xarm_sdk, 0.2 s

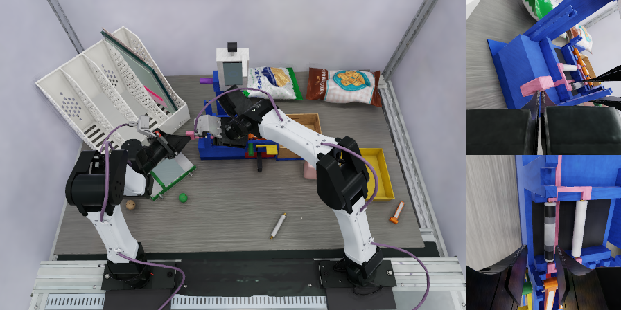R 391 40 117, 27 45 -85, 96 -1 29, 31. L 406 186 110, 81 -58 -7, -33 -56 76, 0. Camera -140 21 964, 49 2 -87, -1 -100 -2
right.set_servo_cartesian([390.8, 40.3, 117.3, 161.0, -25.4, 98.0])
right.set_gripper_position(304)
left.set_servo_cartesian([405.9, 186.2, 109.6, 95.6, -40.4, 51.0])
left.set_gripper_position(0)

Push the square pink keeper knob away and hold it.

right.set_servo_cartesian([396.9, 49.7, 117.1, 161.7, -26.1, 98.2])
right.set_gripper_position(293)
left.set_servo_cartesian([418.7, 184.2, 102.3, 96.5, -40.6, 49.3])
